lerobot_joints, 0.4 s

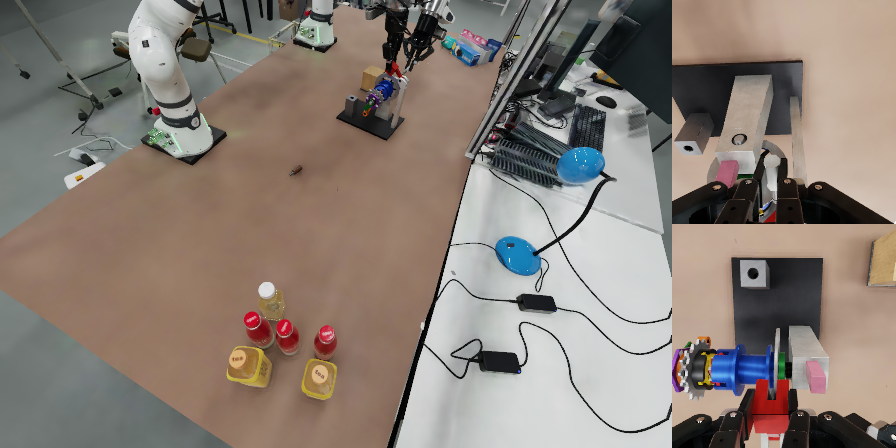R joints 49 42 -9 -61 3 106 -133, 567 0 255, 9 0 -100, 8 100 1, 31. L joints -35 35 9 -84 -40 124 -89, 622 81 226, -6 -51 -86, 99 -13 1, 13. Camera 834 -1081 767, -20 53 -83, 89 44 6
{"right_j1.pos": 49.4, "right_j2.pos": 42.3, "right_j3.pos": -8.9, "right_j4.pos": -60.6, "right_j5.pos": 3.1, "right_j6.pos": 106.4, "right_j7.pos": -132.7, "right_grip.pos": 34, "left_j1.pos": -35.5, "left_j2.pos": 35.0, "left_j3.pos": 8.6, "left_j4.pos": -83.8, "left_j5.pos": -40.2, "left_j6.pos": 123.6, "left_j7.pos": -88.6, "left_grip.pos": 14}

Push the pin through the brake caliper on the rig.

{"right_j1.pos": 49.4, "right_j2.pos": 42.3, "right_j3.pos": -8.9, "right_j4.pos": -60.6, "right_j5.pos": 3.1, "right_j6.pos": 106.4, "right_j7.pos": -132.7, "right_grip.pos": 1, "left_j1.pos": -35.0, "left_j2.pos": 37.0, "left_j3.pos": 8.3, "left_j4.pos": -81.0, "left_j5.pos": -39.8, "left_j6.pos": 122.4, "left_j7.pos": -89.9, "left_grip.pos": 1}
